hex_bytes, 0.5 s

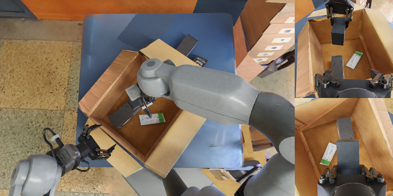R -16 795 155, -11 99 2, -53 -7 85, 45. L -145 725 -5, 42 83 35, 63 1 -78, 89. Camera 1138, 0 98 18, 100 0 0

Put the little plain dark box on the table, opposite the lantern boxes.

93C77877E80284A768FFF93D7568837DE87D804002
